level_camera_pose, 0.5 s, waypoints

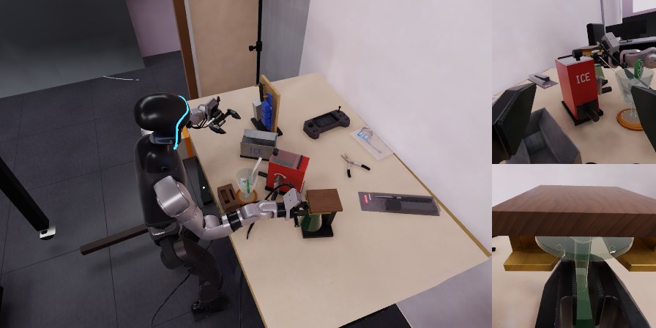R 229 844 512, 100 1 7, 7 -1 -100, 11. L -57 784 846, 71 -19 -68, -65 19 -73, 81. Camera 965, 0 77 64, 100 0 0
R557711378600501507507499400011 L486696461571481432435519427081

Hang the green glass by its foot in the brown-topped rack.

R557711377600501507507499400000 L486696461571481432435519427082
